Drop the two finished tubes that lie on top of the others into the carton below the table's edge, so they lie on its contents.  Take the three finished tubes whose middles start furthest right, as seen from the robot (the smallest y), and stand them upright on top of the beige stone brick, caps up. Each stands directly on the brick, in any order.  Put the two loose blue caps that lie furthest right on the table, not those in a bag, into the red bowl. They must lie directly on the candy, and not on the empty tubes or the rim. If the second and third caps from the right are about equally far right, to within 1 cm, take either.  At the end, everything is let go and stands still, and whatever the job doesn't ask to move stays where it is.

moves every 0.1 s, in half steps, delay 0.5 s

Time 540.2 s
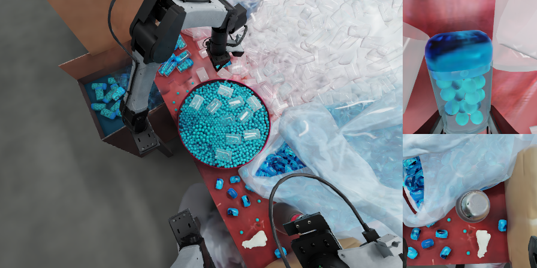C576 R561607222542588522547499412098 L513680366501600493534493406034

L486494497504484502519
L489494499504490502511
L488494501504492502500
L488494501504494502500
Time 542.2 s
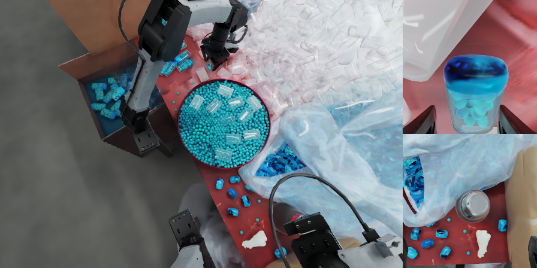C576 R561607222542588522547499412098 L508679367482598489554500416051

L508504497
L504500500
hold
hold
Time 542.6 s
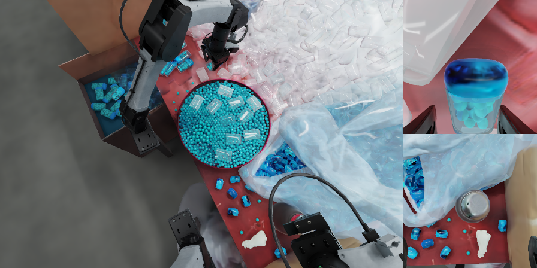C576 R561607222542588522547499412098 L509679367482598488554500416051

hold
hold
hold
hold
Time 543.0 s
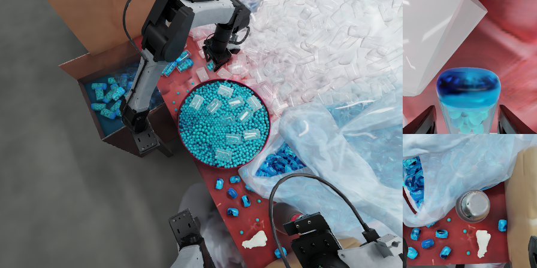C576 R561607222542588522547499412098 L510680367482598488554500416051

L500500500500500500495
L500500500500500500495
L500500500500500500490
L500500500500500500490
L500500500500500500490
L500500500500500500490
L500500500500500500490
